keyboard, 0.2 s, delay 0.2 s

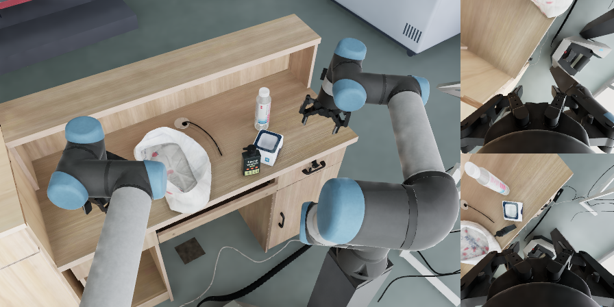R 273 928 896, -12 99 1, 95 12 -30, 85. L -334 924 578, -10 99 -10, 90 4 -44, 67. Camera 1202, 0 76 65, 100 0 0

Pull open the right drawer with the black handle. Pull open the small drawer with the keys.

R> d21 f44 w11 k1 e3 j7 L> d4 f39 w5 k6 e11 j4 x31
